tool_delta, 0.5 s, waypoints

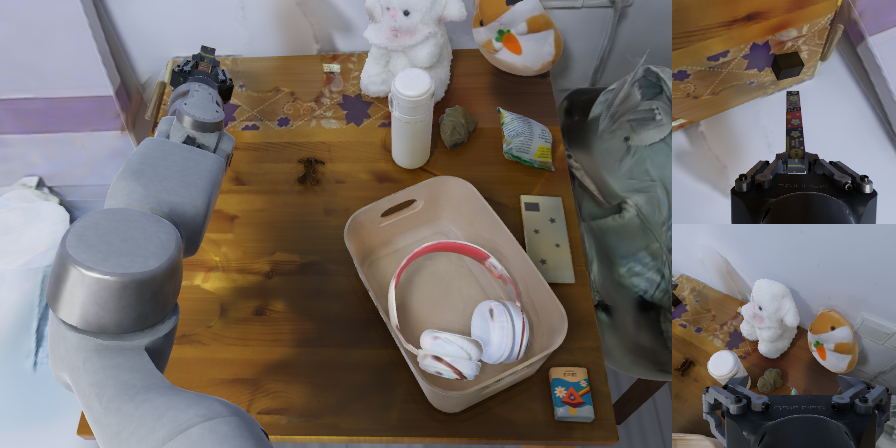R 221 546 695, -25 83 51, 90 1 44, 102. L -269 713 788, -14 35 93, -91 -41 2, 20. Camera 878, -7 84 54, 100 8 0

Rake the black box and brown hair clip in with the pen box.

L512498518501500498493
